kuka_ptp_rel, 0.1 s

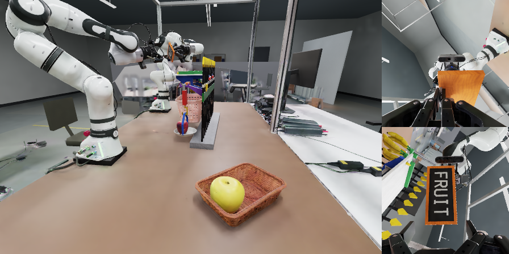R joints 42 -50 29 -152 -144 155 44, 189 -54 565, 64 75 17, -50 24 83, 88. L joints -75 -30 33 -135 -72 106 -129, 204 84 573, -55 -83 -9, 50 -24 -83, 6. Camera 556 -1301 454, -14 94 -32, 99 14 0

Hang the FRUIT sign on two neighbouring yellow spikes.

R: PTP_REL {A1 -0.27, A2 1.26, A3 0.01, A4 0.82, A5 -0.32, A6 -0.44, A7 -0.08}
R: GRIP(87.8)
L: PTP_REL {A1 0.00, A2 -0.11, A3 -0.05, A4 -0.11, A5 -0.07, A6 0.10, A7 -0.07}
L: GRIP(0.1)
